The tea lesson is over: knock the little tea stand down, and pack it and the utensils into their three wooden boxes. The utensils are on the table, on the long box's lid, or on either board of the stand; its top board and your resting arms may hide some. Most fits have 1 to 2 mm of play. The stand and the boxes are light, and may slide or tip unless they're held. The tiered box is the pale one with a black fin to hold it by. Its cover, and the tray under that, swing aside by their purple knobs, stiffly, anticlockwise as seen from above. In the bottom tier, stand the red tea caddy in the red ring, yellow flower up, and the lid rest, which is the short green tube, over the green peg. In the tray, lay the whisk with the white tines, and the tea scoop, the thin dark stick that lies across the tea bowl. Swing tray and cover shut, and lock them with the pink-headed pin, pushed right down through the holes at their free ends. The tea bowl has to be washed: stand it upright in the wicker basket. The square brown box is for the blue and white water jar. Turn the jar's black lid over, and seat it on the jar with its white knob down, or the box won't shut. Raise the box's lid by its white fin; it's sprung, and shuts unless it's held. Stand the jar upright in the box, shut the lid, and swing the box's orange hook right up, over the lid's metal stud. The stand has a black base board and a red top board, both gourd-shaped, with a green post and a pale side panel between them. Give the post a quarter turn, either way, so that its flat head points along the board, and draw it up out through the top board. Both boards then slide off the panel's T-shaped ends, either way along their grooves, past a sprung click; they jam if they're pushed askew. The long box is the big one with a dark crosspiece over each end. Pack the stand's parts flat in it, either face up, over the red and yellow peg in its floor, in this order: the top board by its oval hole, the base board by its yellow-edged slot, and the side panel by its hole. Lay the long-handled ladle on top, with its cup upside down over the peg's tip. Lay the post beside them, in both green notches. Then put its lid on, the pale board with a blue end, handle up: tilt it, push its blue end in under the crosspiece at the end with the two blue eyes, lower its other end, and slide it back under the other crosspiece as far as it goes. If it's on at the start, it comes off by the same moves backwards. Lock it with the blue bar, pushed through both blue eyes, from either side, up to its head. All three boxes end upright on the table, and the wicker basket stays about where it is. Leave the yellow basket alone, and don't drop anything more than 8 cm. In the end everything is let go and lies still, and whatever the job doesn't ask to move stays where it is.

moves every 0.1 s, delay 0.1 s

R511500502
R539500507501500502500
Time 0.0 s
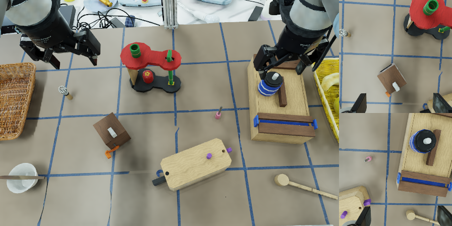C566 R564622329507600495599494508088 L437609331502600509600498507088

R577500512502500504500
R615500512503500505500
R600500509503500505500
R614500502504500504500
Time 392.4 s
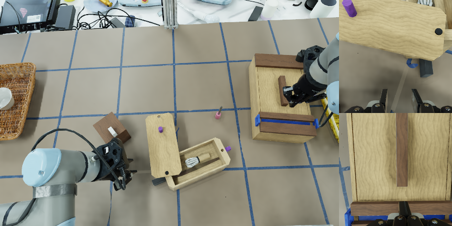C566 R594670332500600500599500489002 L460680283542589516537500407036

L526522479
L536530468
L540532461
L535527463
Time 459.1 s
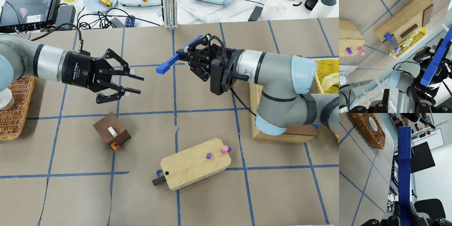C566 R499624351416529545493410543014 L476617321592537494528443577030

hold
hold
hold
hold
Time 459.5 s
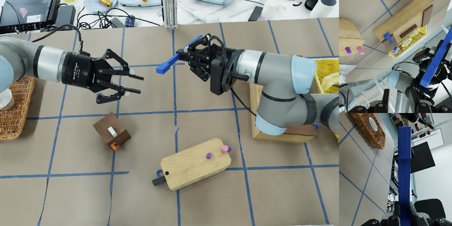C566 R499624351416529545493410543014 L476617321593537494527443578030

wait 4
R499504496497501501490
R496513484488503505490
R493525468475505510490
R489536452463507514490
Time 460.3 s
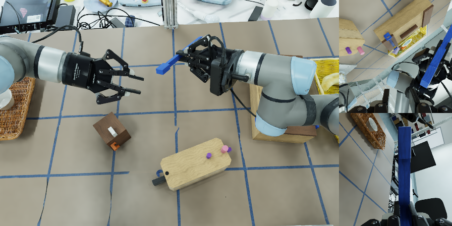C566 R499625350416529545494412547014 L476618321593537494527444578030

R488542441456509517490
R488542438455510517490
R490535447462508514490
R493524462473506510490
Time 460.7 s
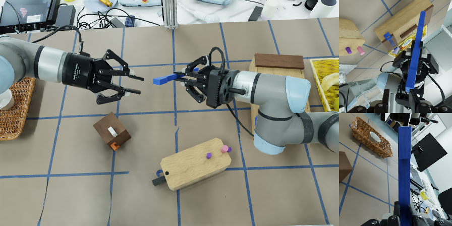C566 R496635338415533541508432573014 L476618321593537494527444578030

R495514476484503506490
R497507487491502503490
R498503493496501501490
R499501496
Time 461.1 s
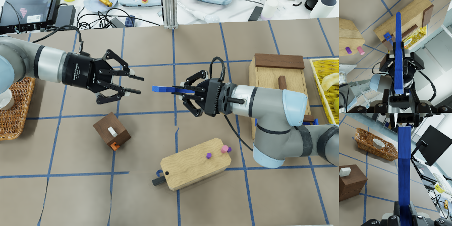C566 R495639331414534538515447583014 L476618321593537494527444578030

R499500498
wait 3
L504502499497496498500
L509504498495493496500
L509504498495492496500
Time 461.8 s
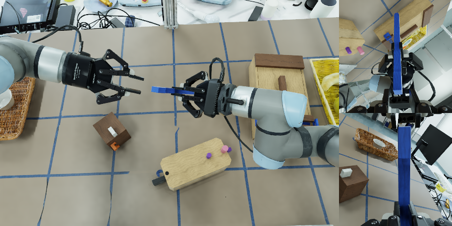C566 R495639330414535538516447584014 L476618321593537495527444578030

L511505497495491495500
L512505497494490494500
L512505497495490494500
L512505498496492496500
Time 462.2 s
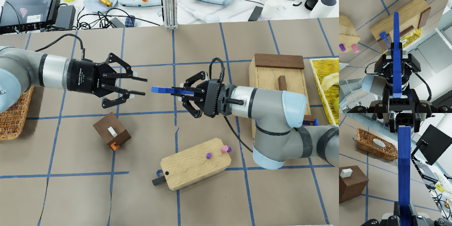C566 R495639330414535538516447584014 L478619321594533500518446582030

L512505498497495497500
L511504499498497498500
L511504499
L510503500
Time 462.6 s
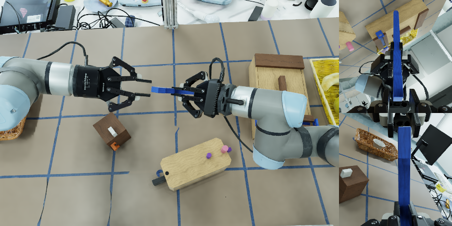C566 R495639330414535538516447584014 L481620320595530504513448585030

L509503500
L507503500
L506503500
L506503500
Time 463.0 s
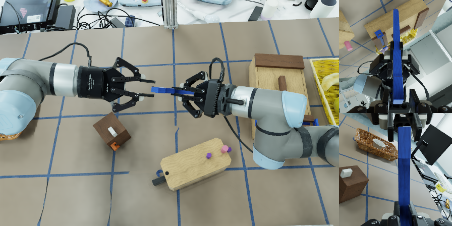C566 R495639330414535538516447584014 L483620320595530505512448585030

L506503500
L506503500
L506503500
L505503500
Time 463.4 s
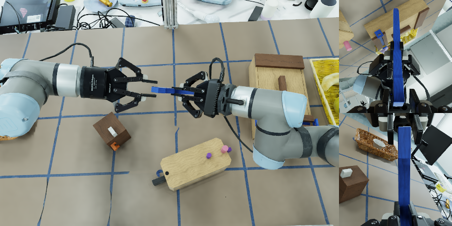C566 R495639330414535538516447584014 L485621320595530505512448585030

L505502500
L504502500
L504502500
L504502500
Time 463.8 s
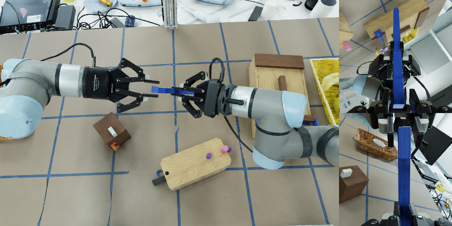C566 R495639330414535538516447584014 L486621321595530505512448585030

L504503500
L504503500
L504503500
L504502500
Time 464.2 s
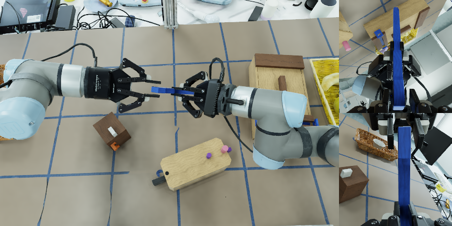C566 R495639330414535538516447584014 L487621321595530505512448585030

L503502500
L502501500
L500501500500500500470
L499501500500500500470
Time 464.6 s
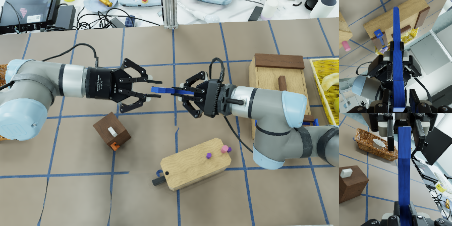C566 R495639330414535538516447584014 L487621321595530505512448585030

L499501500500500500470
hold
L499501500500500500485
L499501500500500500485
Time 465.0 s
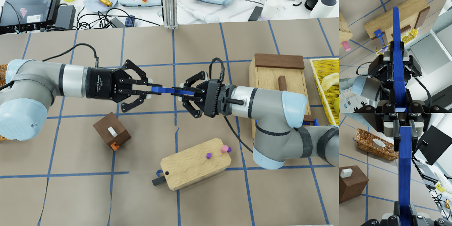C566 R495639330414535538516447584014 L487622321595530505512448585015

L499501500499500500485
hold
hold
hold
R500501500500500500524
